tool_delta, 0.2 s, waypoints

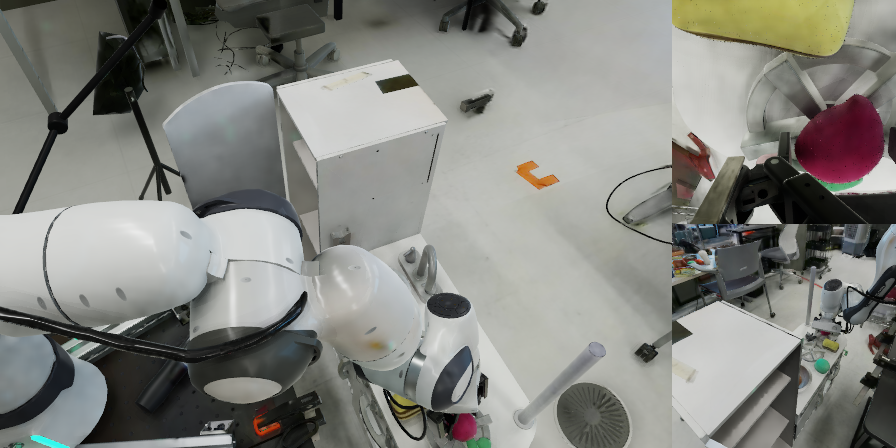R 249 993 277, 20 94 -26, 78 1 63, 71. Camera 1029, 0 78 62, 100 0 0

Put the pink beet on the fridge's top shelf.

R500500500500500500459
